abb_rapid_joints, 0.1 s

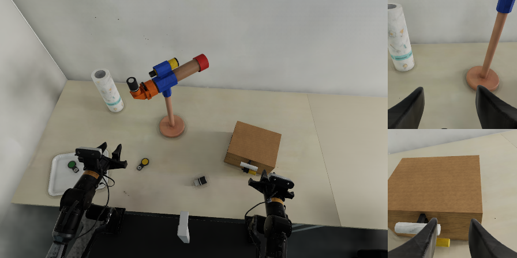R joints -8 15 -10 7 29 3, 179 -317 189, 87 -11 -48, -20 -97 -15, 31. L joints -8 26 -26 1 27 -4, 214 271 283, 92 -10 -39, -9 -100 4, 51. Camera -97 -41 1021, 48 2 -88, 6 -100 1
T_ROB_R: MoveAbsJ [-8.4,15.0,-10.4,7.4,29.3,2.6], vmax, fine, tool0;
T_ROB_R: g_MoveTo 31.0;
T_ROB_L: MoveAbsJ [-7.6,26.0,-26.1,0.8,27.4,-4.3], vmax, fine, tool0;
T_ROB_L: g_MoveTo 51.3;

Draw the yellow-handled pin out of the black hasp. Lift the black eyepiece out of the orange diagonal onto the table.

T_ROB_R: MoveAbsJ [-11.3,22.7,-15.5,9.1,33.0,5.2], vmax, fine, tool0;
T_ROB_R: g_MoveTo 29.8;
T_ROB_L: MoveAbsJ [-22.4,36.6,-36.7,29.5,34.6,-35.0], vmax, fine, tool0;
T_ROB_L: g_MoveTo 51.0;
